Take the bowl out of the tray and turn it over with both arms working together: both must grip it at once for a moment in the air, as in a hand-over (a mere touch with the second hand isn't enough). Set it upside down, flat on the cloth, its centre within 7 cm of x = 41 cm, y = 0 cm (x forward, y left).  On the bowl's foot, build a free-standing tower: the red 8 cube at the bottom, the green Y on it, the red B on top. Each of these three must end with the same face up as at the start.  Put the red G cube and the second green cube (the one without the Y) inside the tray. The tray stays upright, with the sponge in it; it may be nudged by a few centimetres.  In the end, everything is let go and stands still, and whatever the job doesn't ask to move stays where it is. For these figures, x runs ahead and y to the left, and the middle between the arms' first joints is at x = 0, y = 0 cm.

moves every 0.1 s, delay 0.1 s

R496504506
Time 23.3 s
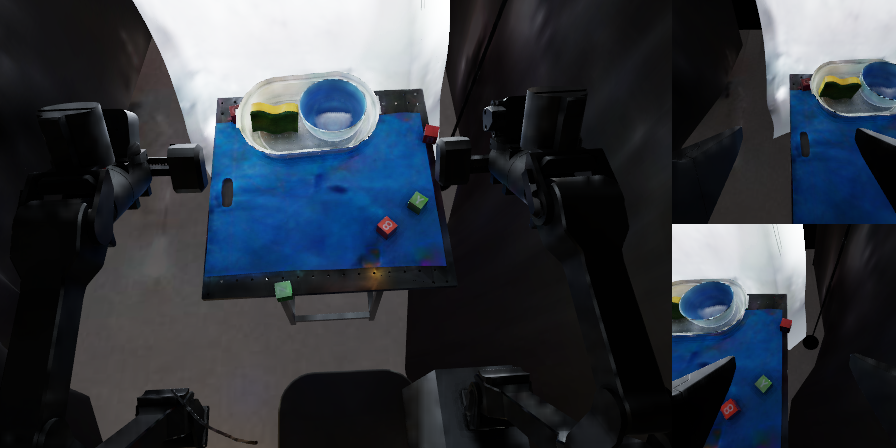C564 R554636348495564577600499507086 L429633343495563577600502505085

R491507512499499501500
R483514524498498502491
R477519533498498503491
R471524543497498504488
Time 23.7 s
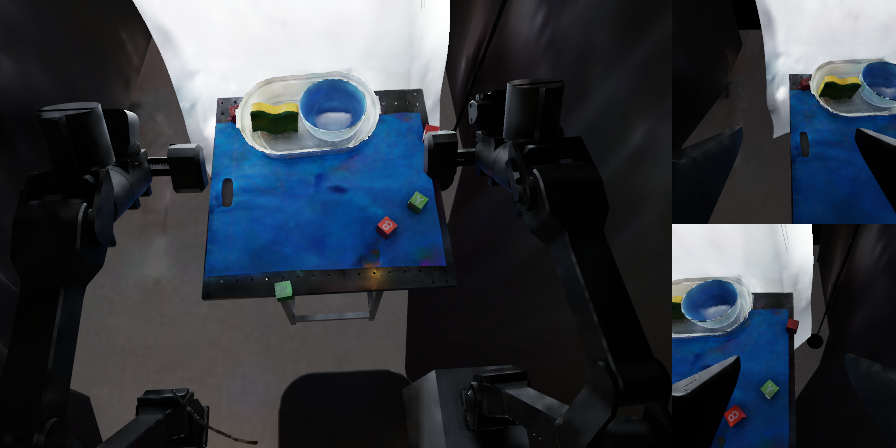C564 R547641356492566575600501510074 L429633343495563577600502504085

R468526547497499504494
R467528549497499504489
R467528549497500504494
R467528549496501504489
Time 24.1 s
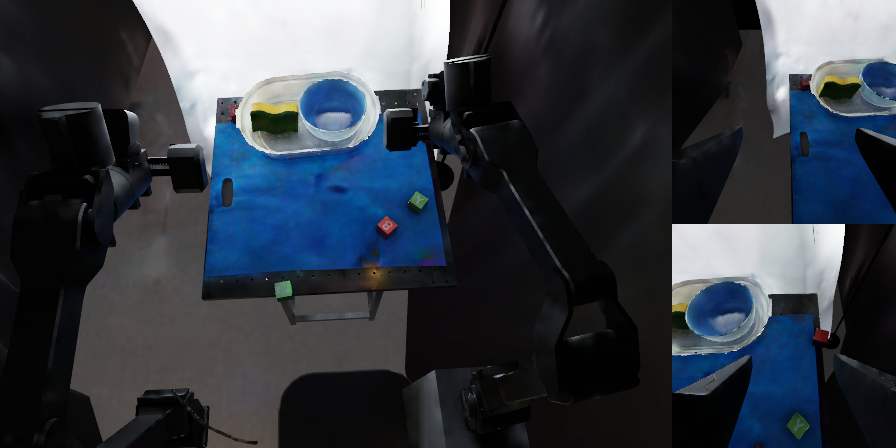C564 R534653375488569571599507510057 L429633343495563577600502504085

R466526549497502504493
R468526549497502503489
R468526548497502503494
R473524540498502503493
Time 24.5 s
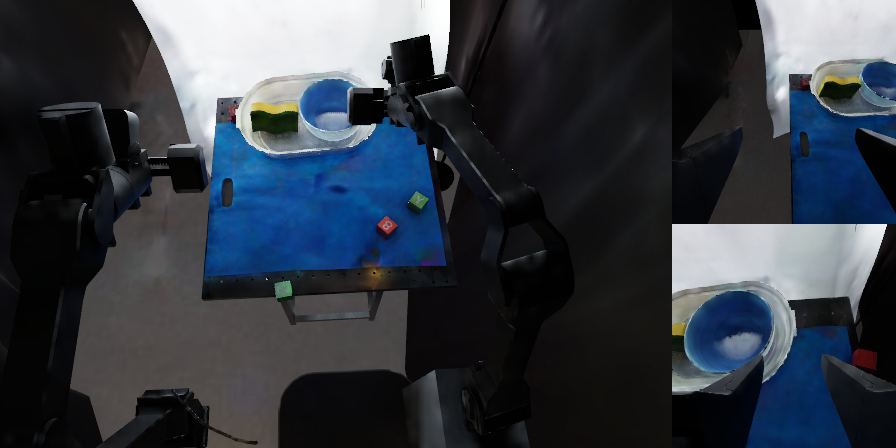C564 R519665394487573568599511507040 L429633343495563577600502504085

R479521533498502502500
R489518522499502501500
R495514513
R498507505
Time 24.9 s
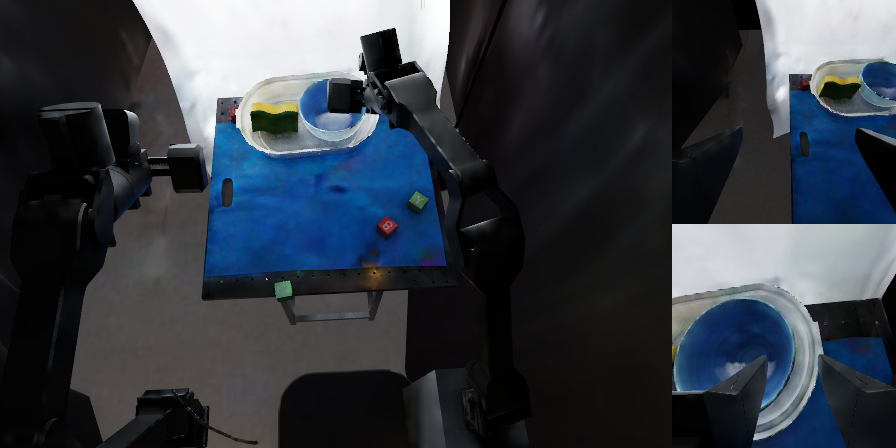C564 R514674403488574566599513505036 L429633343495563577600502504085

R499501502
hold
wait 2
R499505505501501500500
R498510511502501501500
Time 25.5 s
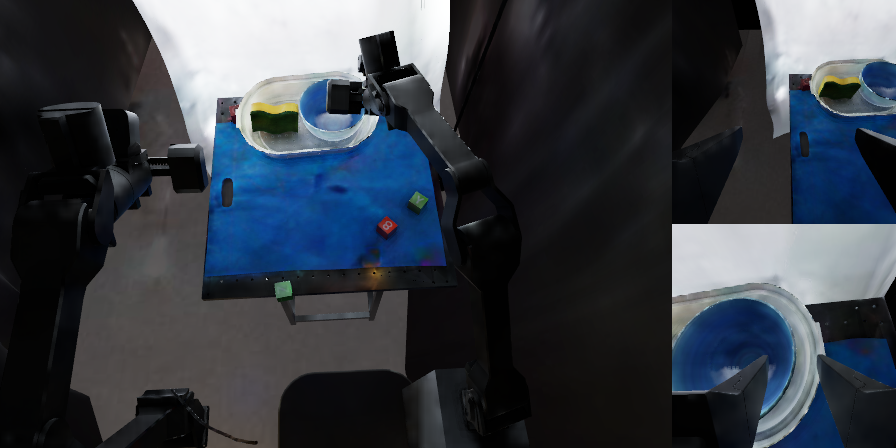C564 R513674404488573567599513504036 L429633343495563577600502504085

R498522517502501501500
R497529520502500500500
R498525516
R498517510
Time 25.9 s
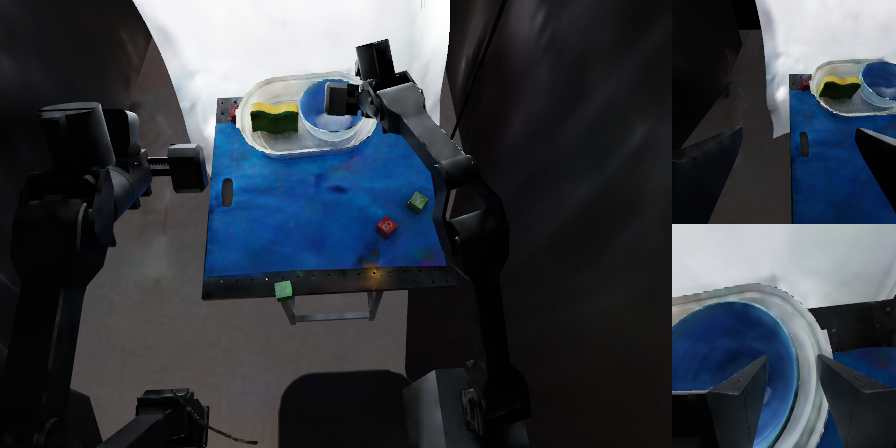C564 R512685410488572568599513503036 L429633343495563577600502504085

R499507505
R499503502
R499502501500500500463
R499501501500500500463
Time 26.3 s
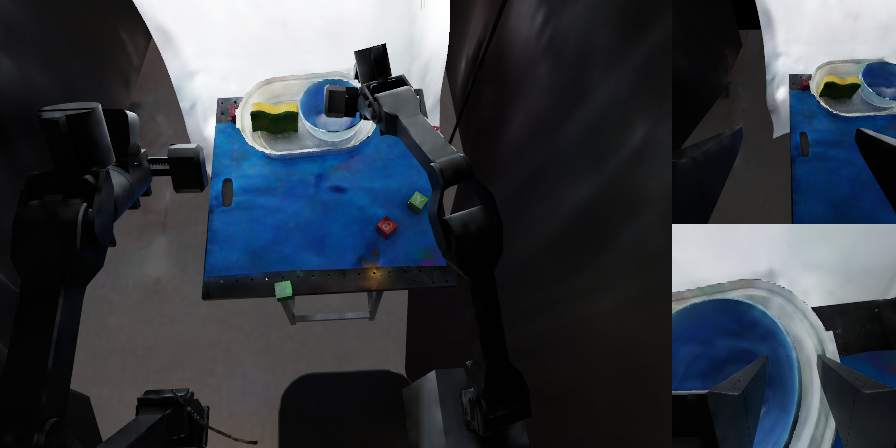C564 R512686412488572569599513503029 L429633343495563577600502504085

R499501500500500500479
hold
R500502499
hold
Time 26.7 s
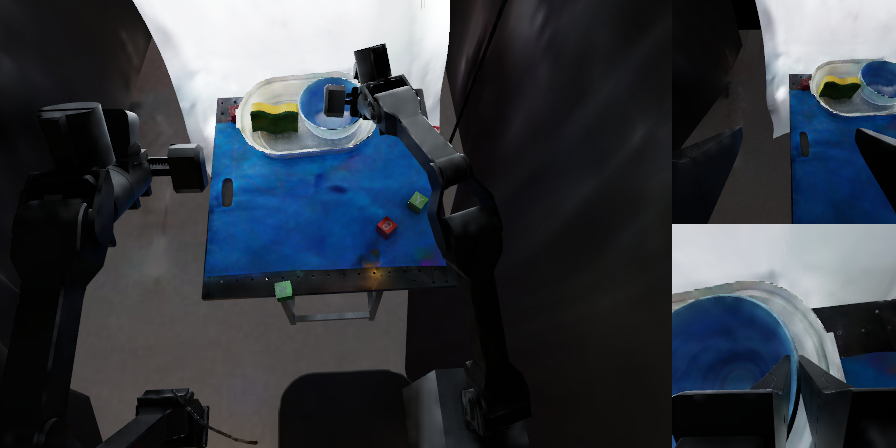C564 R512686412488572569599513503003 L429633343495563577600502504085

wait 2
R501491499500500501497
R501481497501501503497
R499473494502503506497
R497469492503505509497
R495474484505508519497 L506501502500500496500
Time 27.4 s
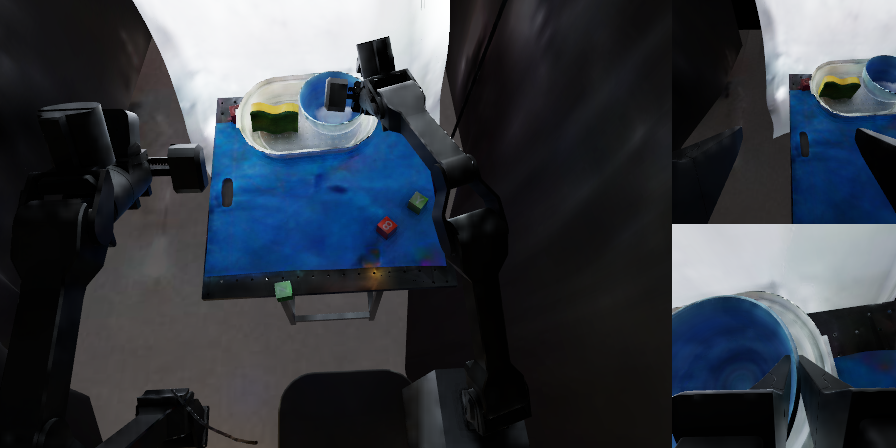C564 R512678410487570570598520499003 L429633343495563577600502504085

R493480478506511527497 L512501504501500492500
R490487472506513535497 L523502507502499485500
R490489470506514539497 L532503509503499479500
R489493468504511540497 L544505513501499471500
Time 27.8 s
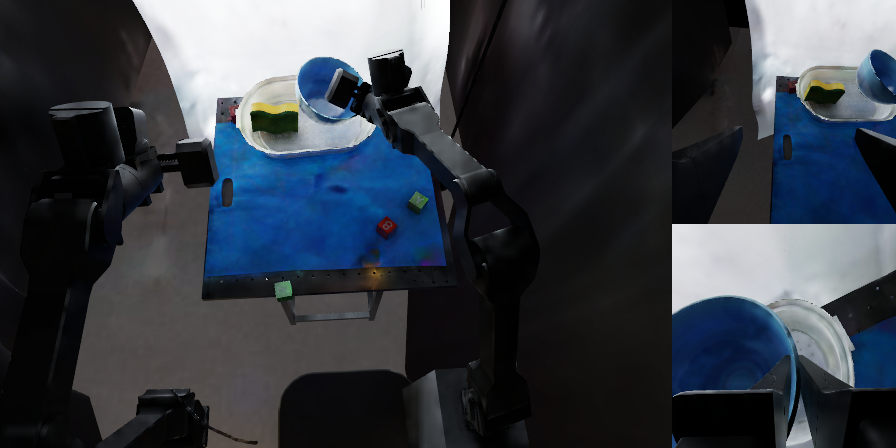C564 R510672399473556578578560484003 L438634345506561579599484505085

R489494468504509541497 L551506516499499466500
R489495467502507542497 L558505517496499463500
R489494467501505542497 L559506517494500462500
R489495466499502542497 L557505516491500463500
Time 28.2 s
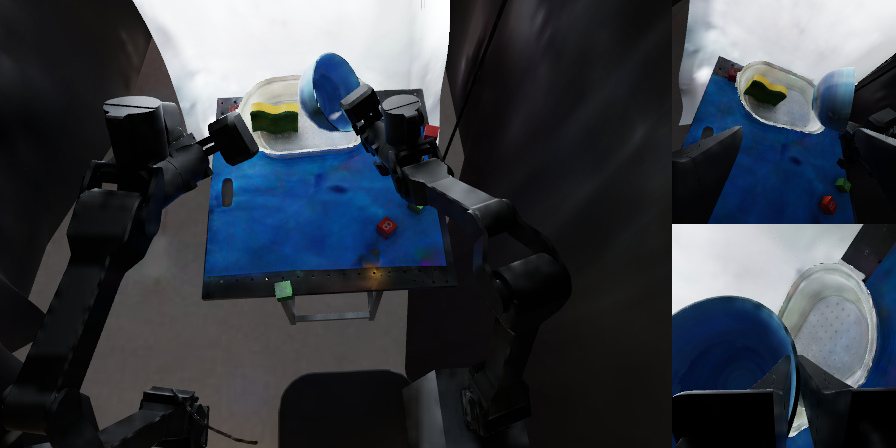C564 R506671386457535583530592477003 L460637353533553578579439508085

R489495466498500542497 L555506515489501465500
R489495465496496542497 L545504513489501472500
R489494465496494542497 L537503511490501477500
R490494469495493536497 L524501508493500485500
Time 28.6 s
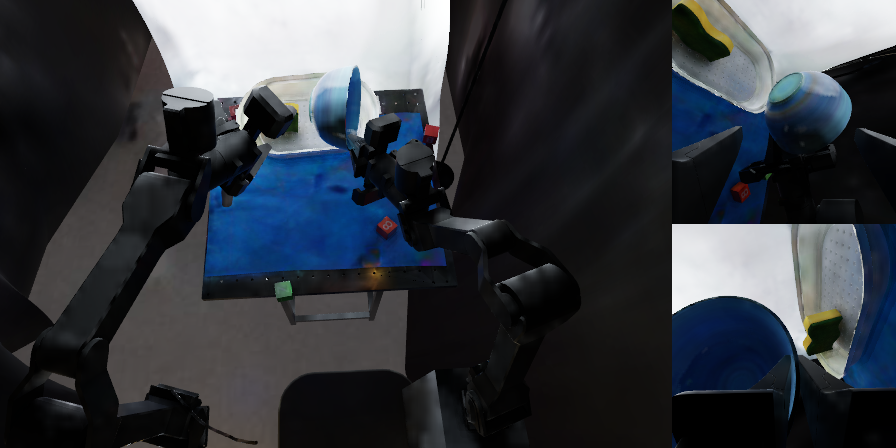C564 R502669374443514581482594471003 L476639358552546572551416517085

R491496472495492531497 L516501505495500490500
R494497481496494521497 L507500502498501495500
R495498486497495514497 L502500501
R498498494499497506497
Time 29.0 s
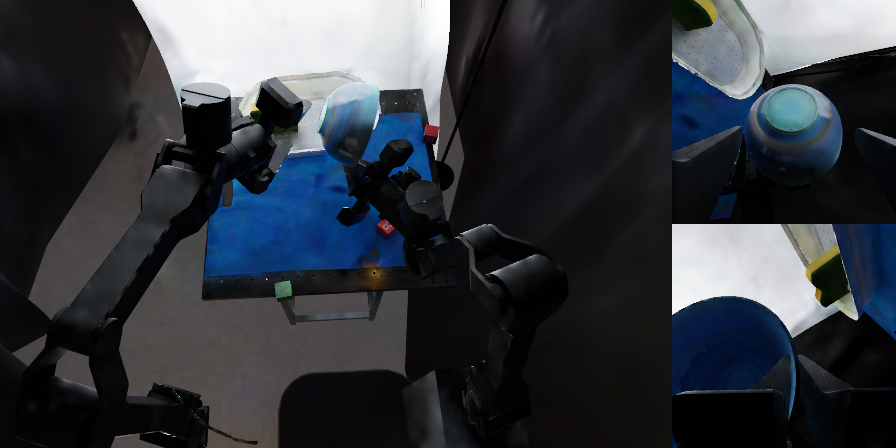C564 R499668364435497576451578461003 L482639360558543569540411522085

R499499498
hold
hold
hold
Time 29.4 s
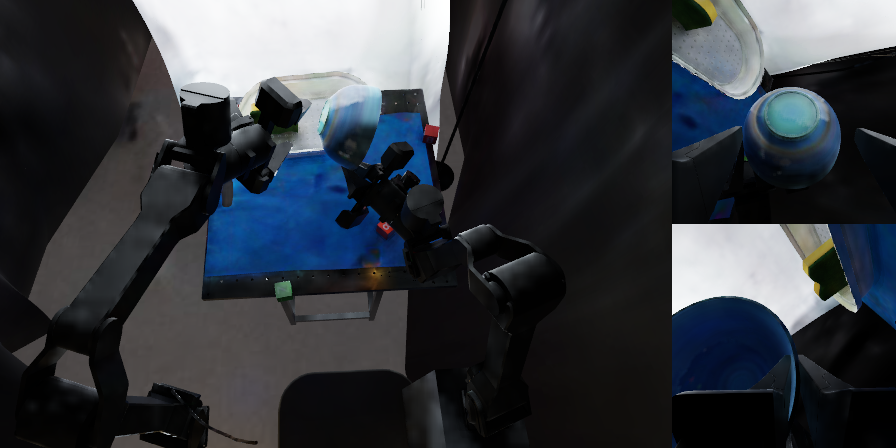C564 R499667363434495575449576460003 L482639360558543569540411522085

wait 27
L504503506
L508508513
L517513520500499500493
L521517525500499500493
L519513520500500500495
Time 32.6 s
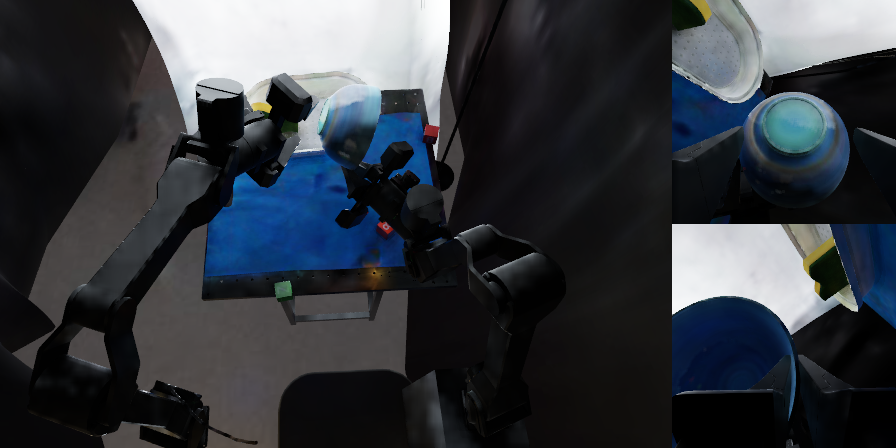C564 R499667363434495575449576460003 L488644367557543570540411521074

L514510513
L508504506
L504503503
L502502501500500500476
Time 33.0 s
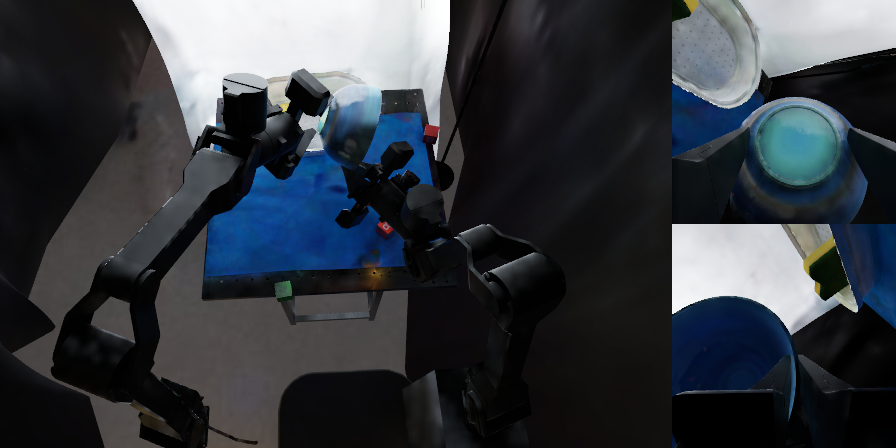C564 R499667363434495575449576460003 L491646371557543570541411521074

L501501500500500500476
L500502500499500500484
L501502499499500500491
L501500500500500500491
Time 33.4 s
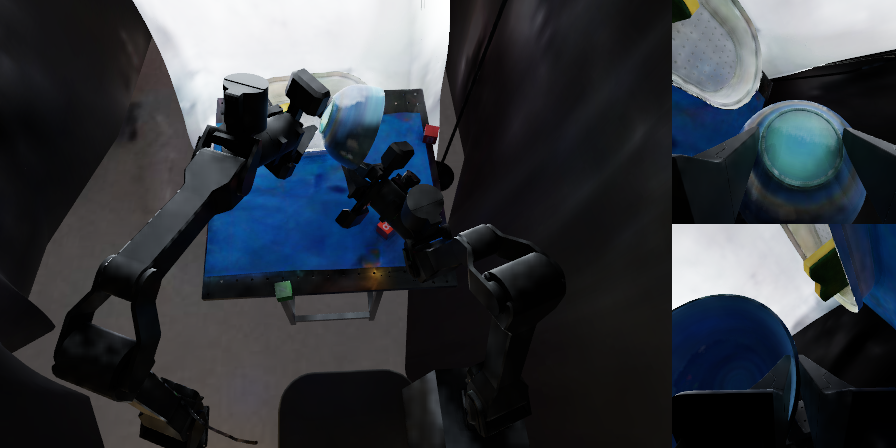C564 R499667363434496575449576460003 L491647371557543570541411521060

L501501500500500500492
L502502499
hold
hold
hold
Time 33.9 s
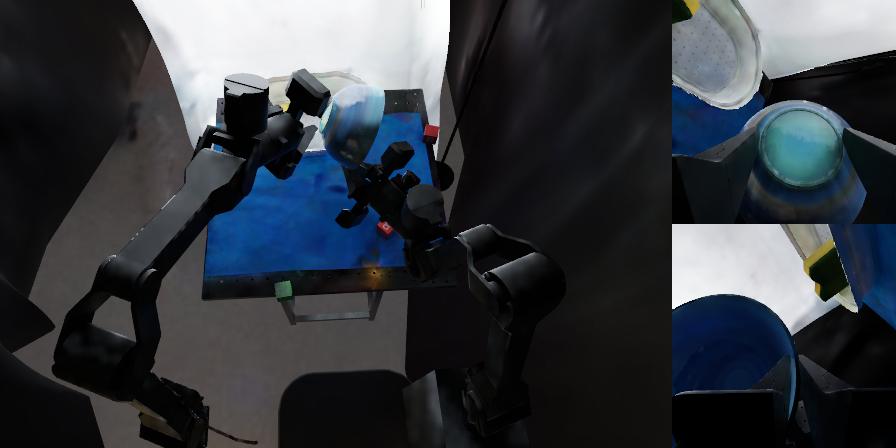C564 R499667363434496575449576460003 L491647371556543571541411521059

hold
R500500500500500500533
R500501500500500500533
R500500500500500500526
R501500500500500500505
hold
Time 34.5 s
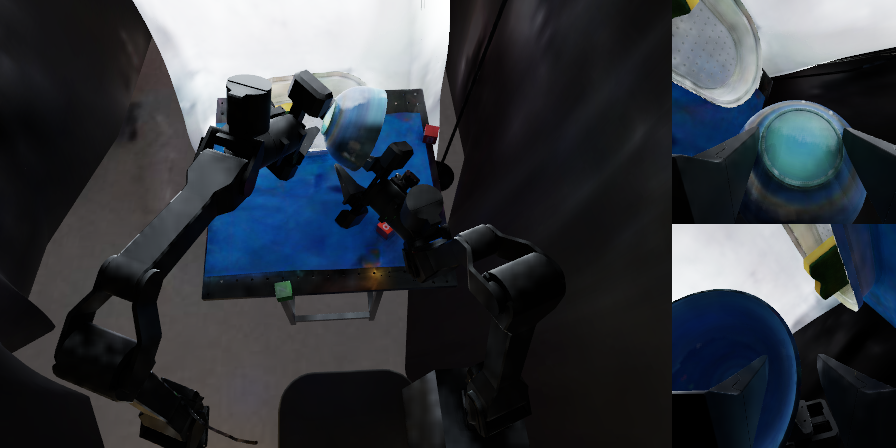C564 R499667363434495575449577460036 L492647371557543570541411522059

hold
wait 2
R507501493500502500500
R513503484
R520504476500503499500
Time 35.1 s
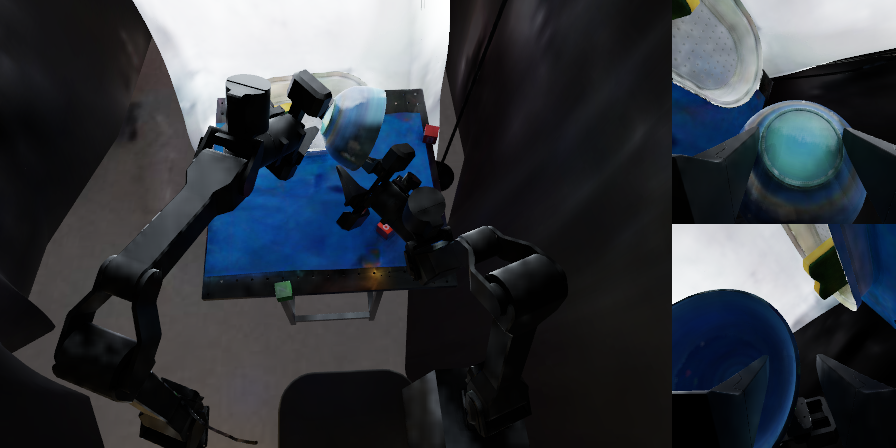C564 R500667361434495575449577461036 L492647371557543570541411522059

R523505472500504498500
R523506473502504488500 L499503499502501503490
R521507476504504479500 L498506496505503508490
R519508480506503468500 L498513492509506516490
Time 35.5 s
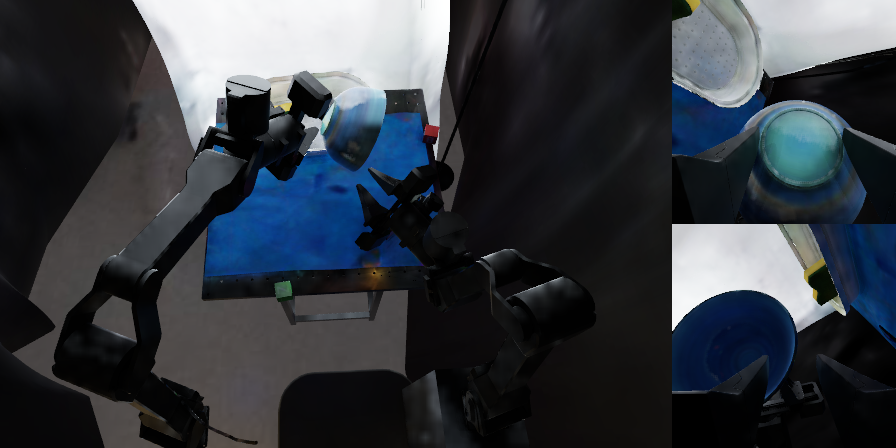C564 R510669352438499579455582465036 L491648371557544570543412520059

R517509483507502462500 L497517490511507521490
R515509486507499459505 L497521486514510527490
R514510487506496459505 L496524484516512531490
R512509490506493459505 L496526483516514533490
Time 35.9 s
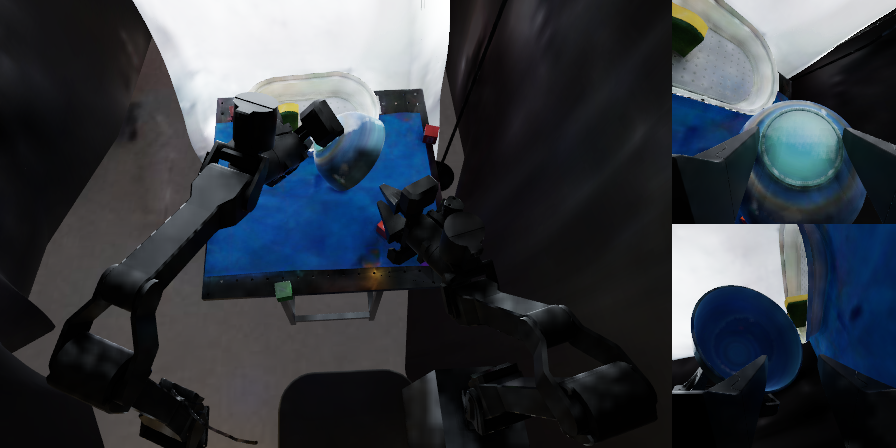C564 R518672344444524579510597477041 L490656365550551570574433496059

R512509491505491459500 L496525484515515533490
R511508491505487460500 L495526484514516533490
R511508492504485461500 L496527485514516532490
R510508492503483463500 L497525489512514527490
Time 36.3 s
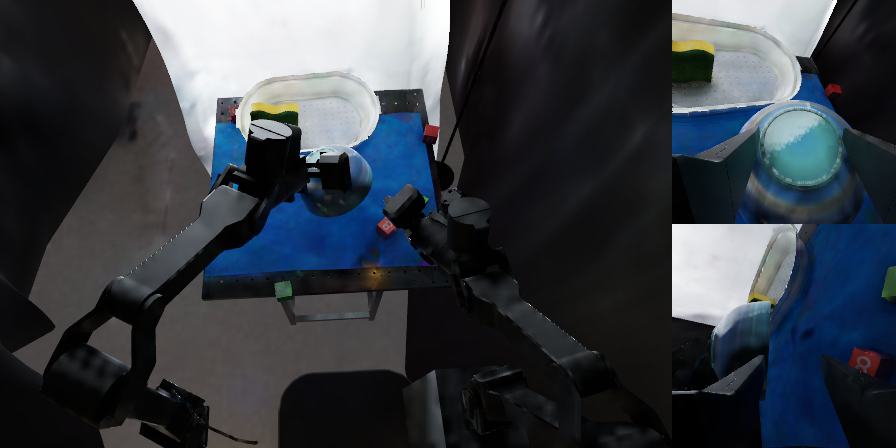C564 R522675341449544574557582490042 L489665359542558570591469471059

R509508491502481463500 L498524492509512523490
R510508491502478464506 L499519496505508515490
R511508492501476466506 L499516498503505509490
R510508492500473468505 L500508500502502504490
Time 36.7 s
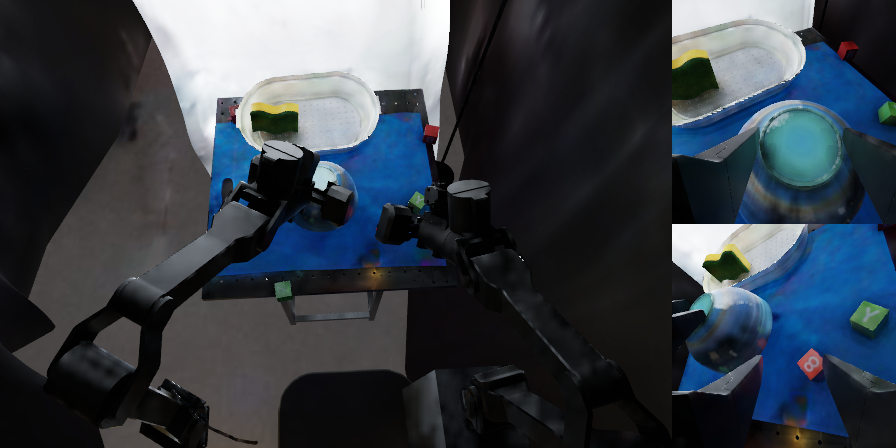C564 R527678338457566561590539521048 L489674356536562570589499454059

R510507492500471469500 L500503500
R509507492499473474500
R509507493499474477500
R506505495498481485500
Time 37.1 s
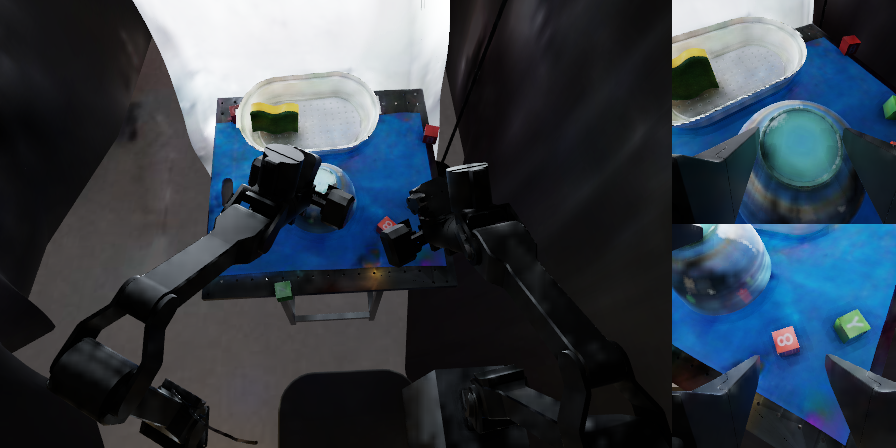C564 R530680335463581546583506555049 L489675356536562570589501454059

R504503496499487490500
R502501498499494496500
hold
hold
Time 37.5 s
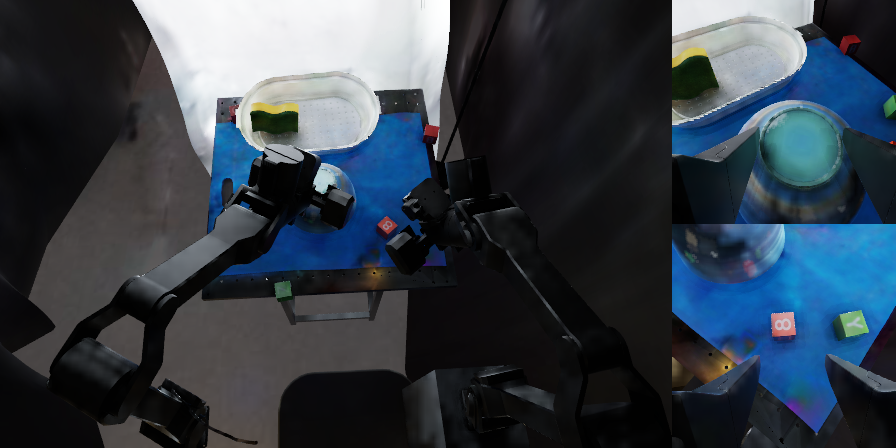C564 R531681334465584541576499565049 L489675356536562570589501454059

hold
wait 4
L500509500502500500490
L499518501503500499490
L499522500503500499490
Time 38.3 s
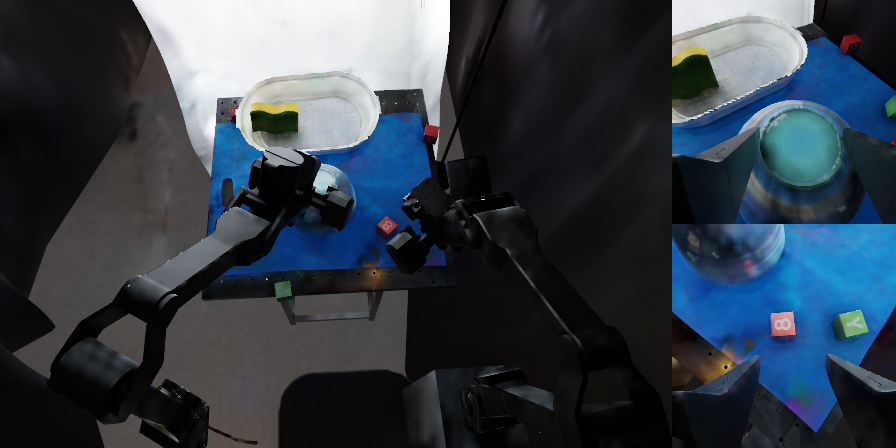C564 R531681334465584541576500565049 L489677356536561571589501454059

L500519500
L500511500
L500505500
L500501501501499500522
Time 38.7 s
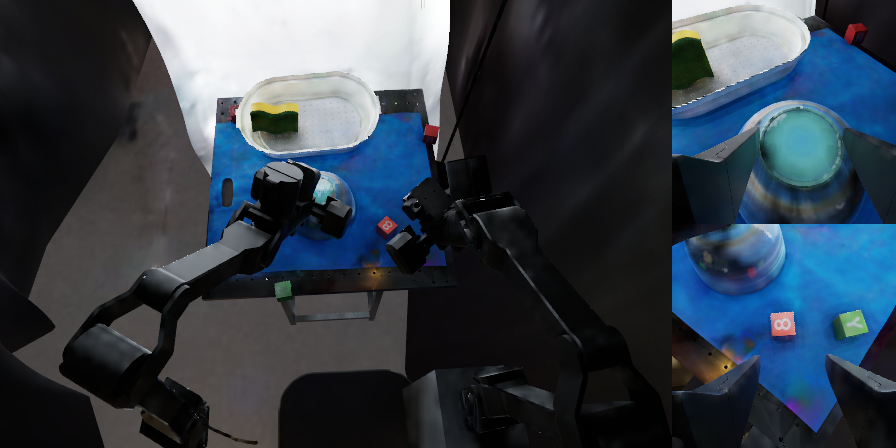C564 R531681334465584541576500565049 L488683356536559572589502454059

L501501500501500500522
L500500500500500500516
hold
R497504503 L499493497498499500500
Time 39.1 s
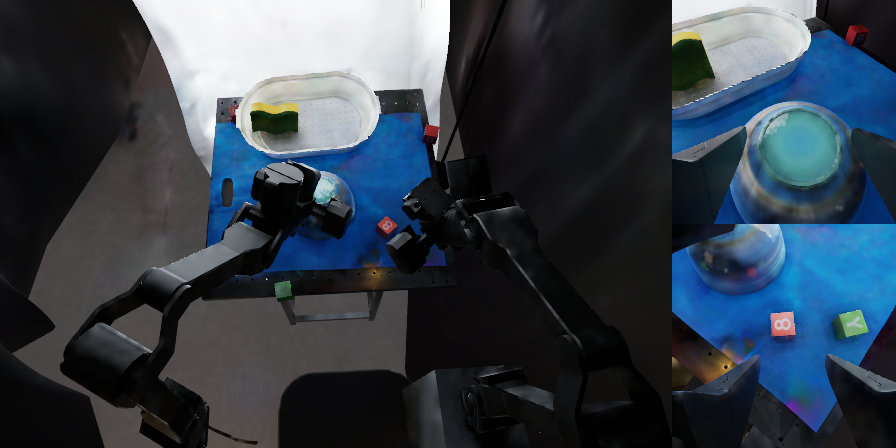C564 R531681334465584541576500565049 L488683356536558573589502454079

R493506506499499499500 L498486494497497499500
R489511510498497498500 L495484488493494499500
R487512513497496497500 L493487483490492498500
R489511511498497498500 L490493471486488498494
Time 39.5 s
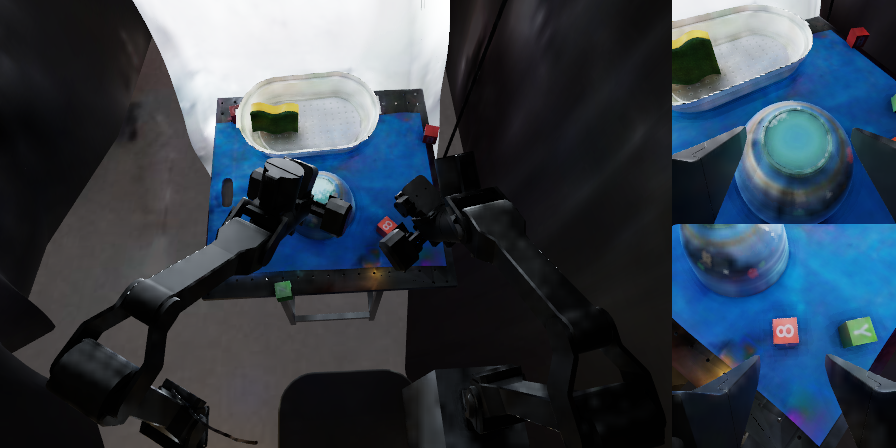C564 R527685337466586538574500567049 L487678352532564570592497461079

R492507508499498498500 L486501461482484498494
R496504504 L482509448479480499488
R499501502 L479513441479478501500
L478514437481478504489
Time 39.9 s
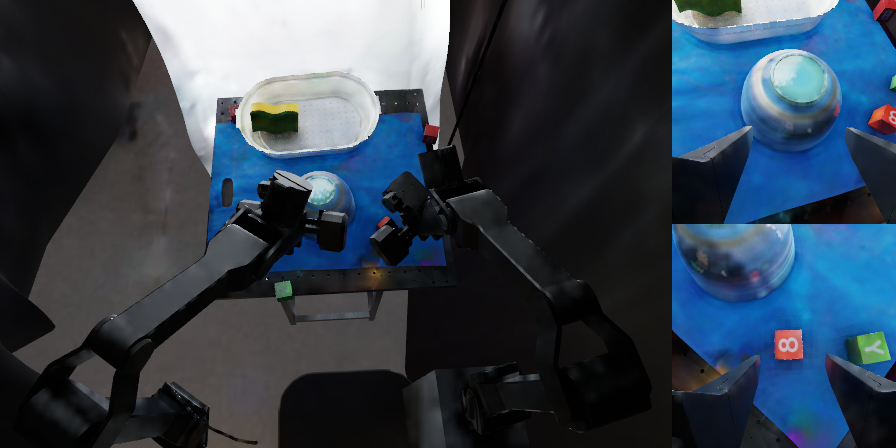C564 R525687339467587536573499569049 L482679336519578559598489483068

L479513439484479506494
L482512447489483507491
L484510455493487507500
L489507469497493505500
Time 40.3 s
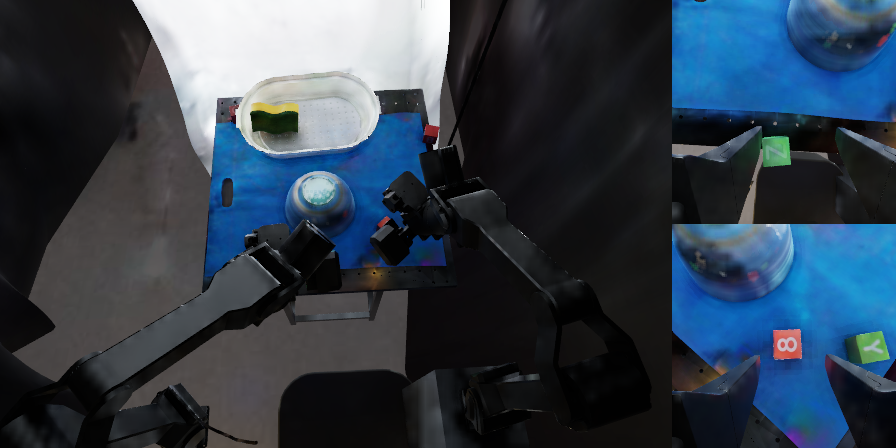C564 R525687339467587536573499569049 L474684311496590544599498513056

L492504479499496503500
L496502490
L499500497
hold
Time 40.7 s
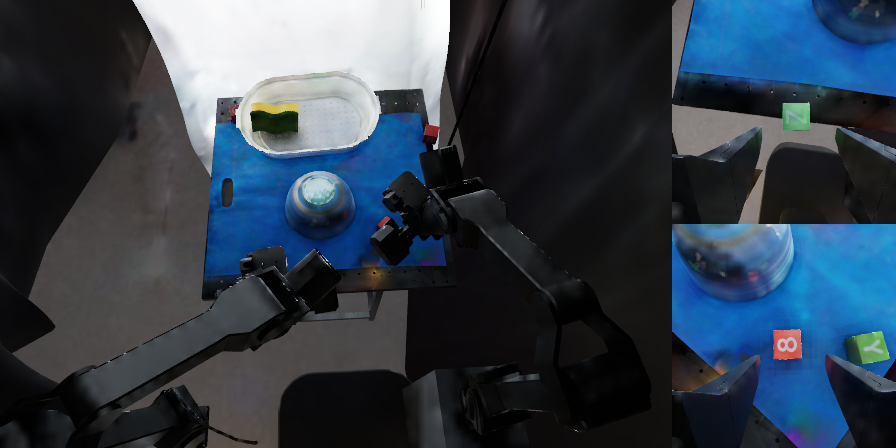C564 R525687339467587536573499569049 L472685305492590543599501517056

hold
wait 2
R497507502 L500508503500499500500
R495515503 L500516505
R493526505 L499527507
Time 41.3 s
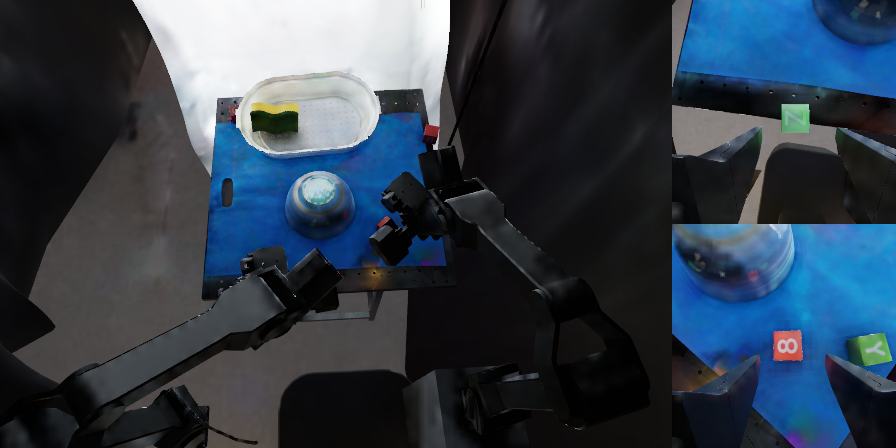C564 R524689340467587536572499569049 L472688306491590543598501518056

R492532507 L500533510
R493526506 L499529508
R495518504 L499519506
R498510502 L500510503
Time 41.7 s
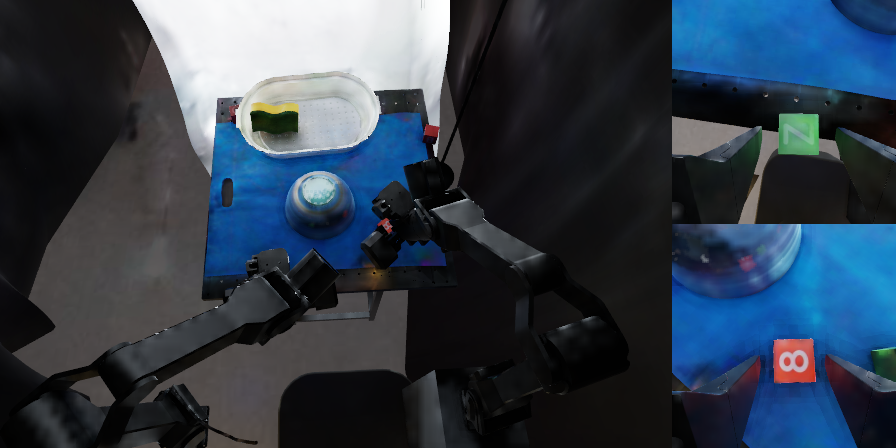C564 R521699342467587536572499569049 L471699309491590543598501518056

R499505501 L500505501
R501502500499501501464 L499502500499499500460
R500501500499500501464 L499501500499499500460
R500501500500500500479 L501500500500500500474
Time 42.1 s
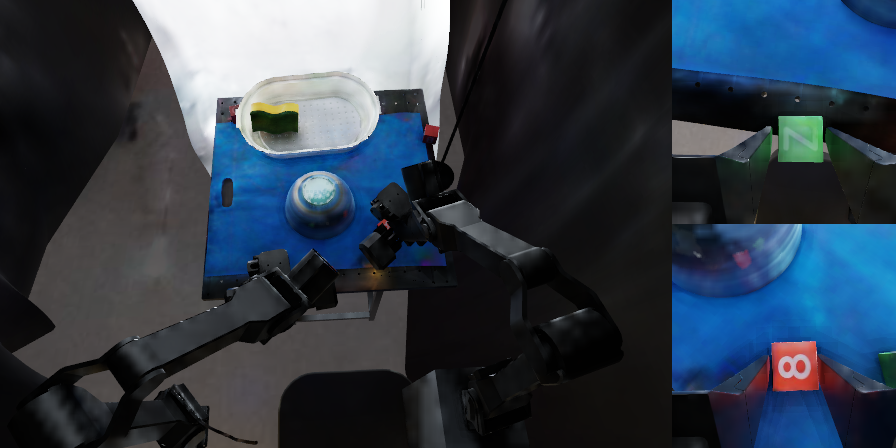C564 R521701343466587536573500569025 L471700310491590542598501519026

R500501500500500500490 L501500499500501500489
R500500500500500500491 L500500500500500500490
R500500499500500500491 L499501500500500500490
R501491498500501500490 L500492498
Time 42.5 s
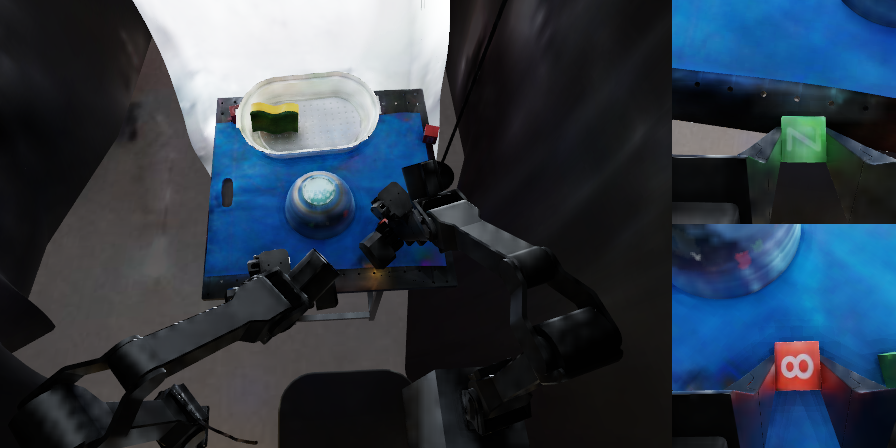C564 R521701343466587536573500569024 L472700310491590542598501518025

R503483496499502500490 L500483496
R495473499 L498474495498499498490
R487468502500502500490 L494472494497498498490
R467464509 L491480497498496498490
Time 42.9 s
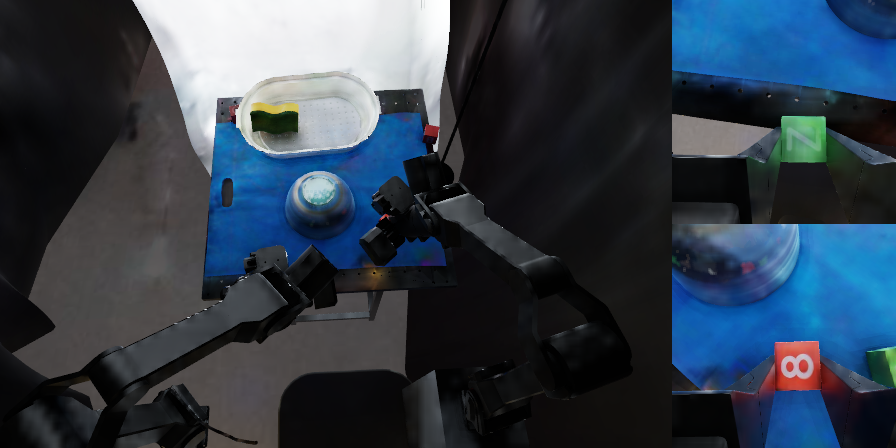C564 R519692342467587536574500568024 L471691308492591540598500519025

R453463514 L489491498498494498490
R449466515 L493498499498496498490
R453471514 L497500500
R467481511
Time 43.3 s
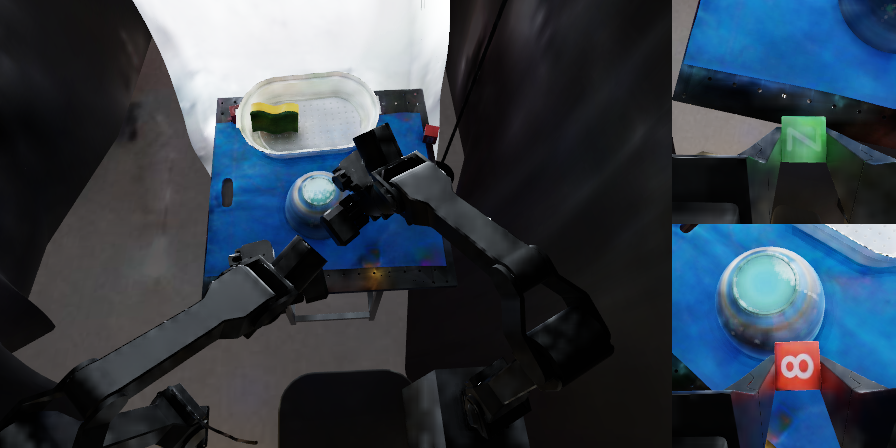C564 R500679347467587536574500567024 L468689308492592538597499525025

R478487507501501501490
R491494503
R497497502
hold
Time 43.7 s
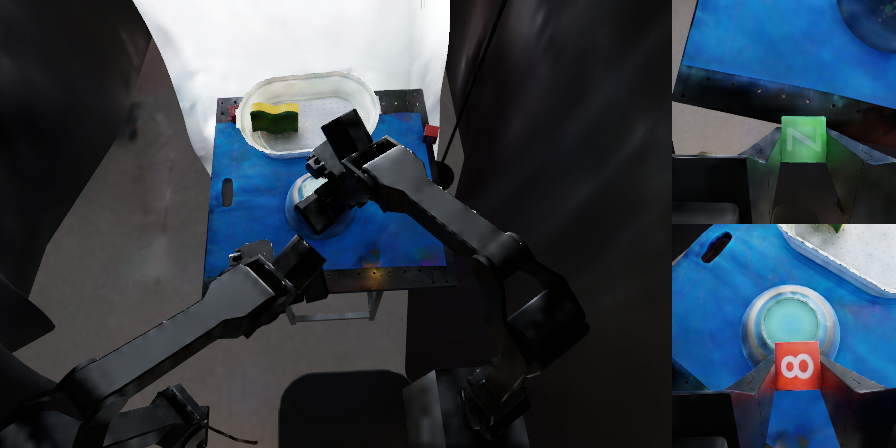C564 R494675349467587537574500567024 L468689308492592538597498525025

hold
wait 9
R494501507
R488502513
R485505518
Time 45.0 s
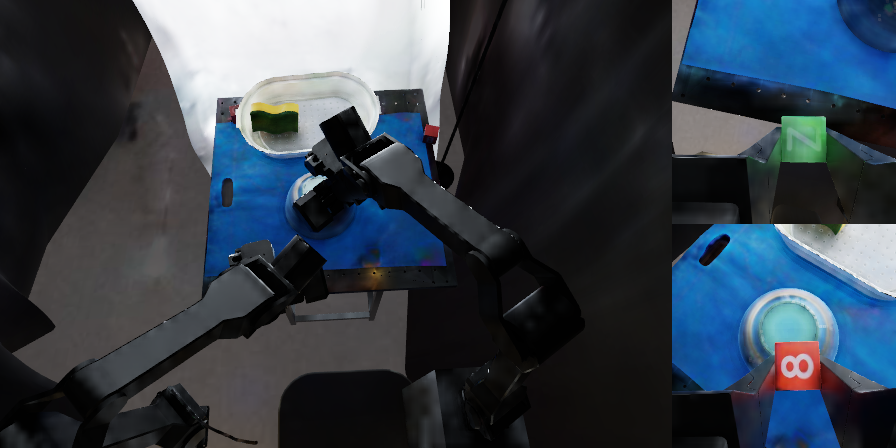C564 R492676351467587537575500567024 L468689308492592538597498524025

R484507519
R489512512
R496515505
R499511501
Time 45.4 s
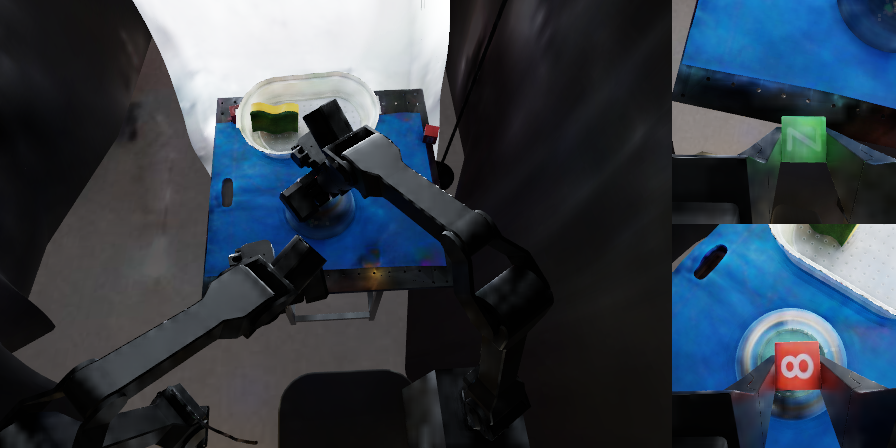C564 R488680356467587537574500567024 L468689308492592538597498524025

R500506500
R500502500500500499521
R500502500500499499521
R499500500500499500514
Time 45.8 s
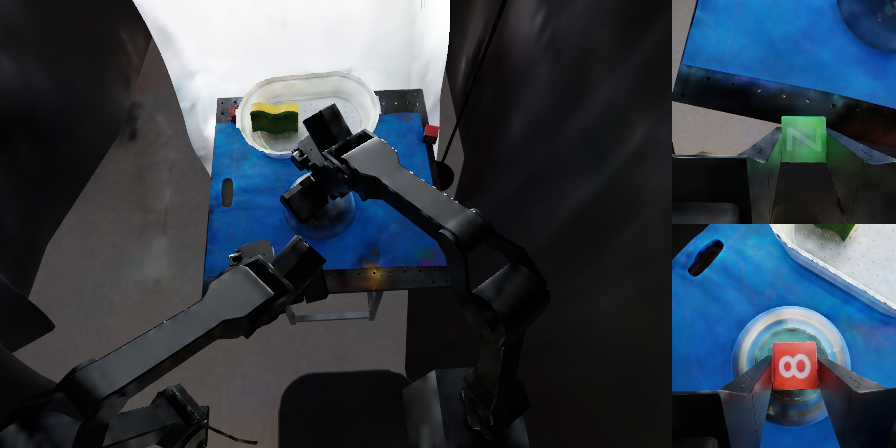C564 R488682356467587537575500567038 L468689308492592538597498524025

hold
R502492497
R504483495500498499500
R510477492499496498500
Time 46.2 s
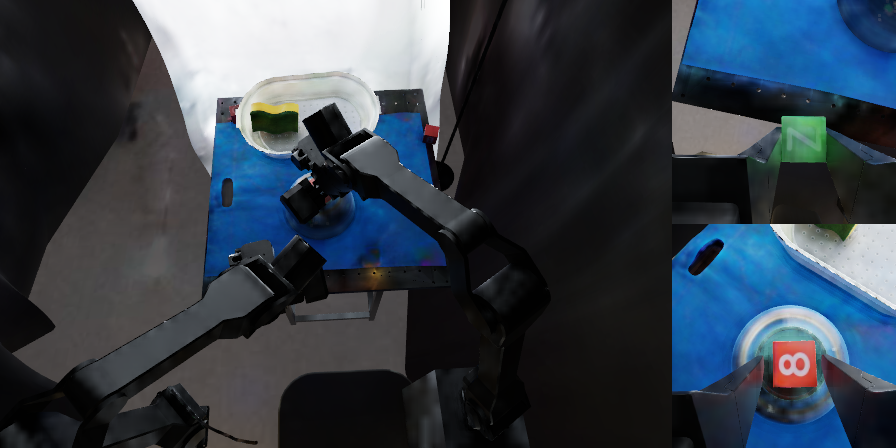C564 R488680356468587537574499567044 L468689308492592538597498524025

R514472491499495499500
R529484491499494498500 L501495508501498500490
R543497493498493497500 L502491517
R556513496498493496500 L502484534502496498490
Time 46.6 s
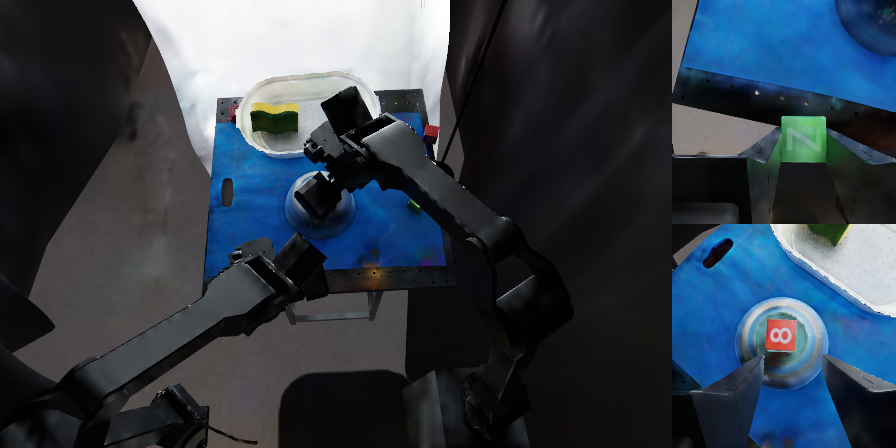C564 R499672353467589533568498573044 L468687311491592539596498526025

R563521497498493497500 L503478546502496498490
R565526498498495499506 L504473556503497498490
R565526499499496499506 L505470561504498498490
R558522499500497500505 L506471564504500498490
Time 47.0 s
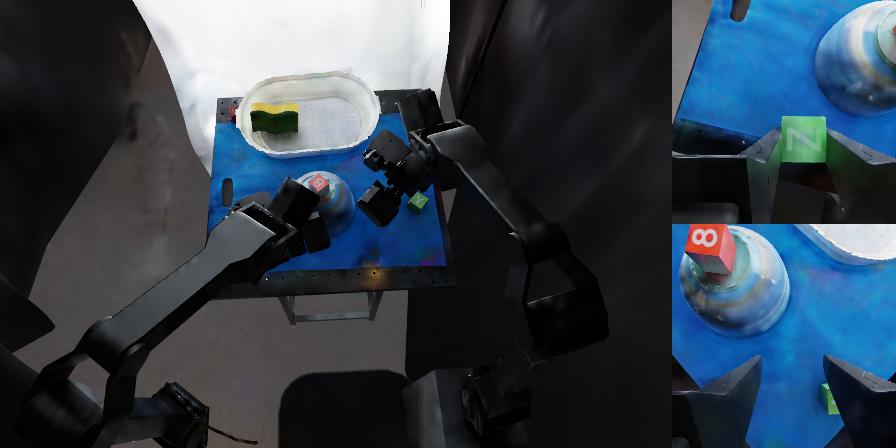C564 R525681353467590528563499578050 L469678332492590542595494530025

R552519498500497501500 L507473565504502498490
R536513499 L512483566505505499490
R524509500 L518492566505507500490
R510505499 L525506564506509500490
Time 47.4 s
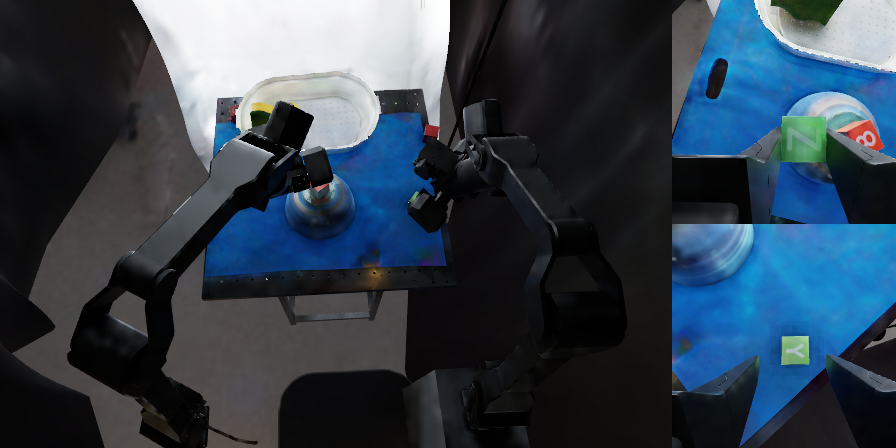C564 R540686354465590528561499579050 L472671355496588547596491526025

R502502499 L529515562506510500490
L531522560506511500490
L531522559506511500490
L528520552506510500490
